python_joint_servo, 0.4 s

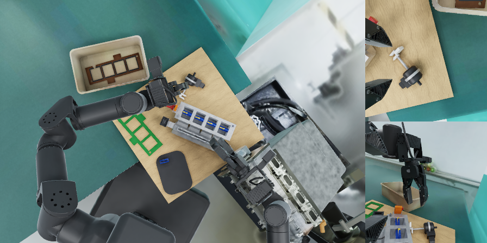R joints -11 -55 26 -108 -119 40 5, 413 -60 264, 33 92 -23, 17 -30 -94, 100. L joints -43 39 -55 -99 137 -5 76, 513 150 141, 29 -12 -95, 71 -63 30, 60. Camera 356 33 1532, 4 3 -100, 50 -87 0
right.servo_j([-0.194, -0.965, 0.451, -1.891, -2.082, 0.693, 0.088])
right.gripper.move(0.100)
left.servo_j([-0.744, 0.689, -0.955, -1.720, 2.392, -0.084, 1.319])
left.gripper.move(0.060)

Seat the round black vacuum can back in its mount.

left.servo_j([-0.791, 0.619, -0.907, -1.485, 2.605, -0.142, 1.255])
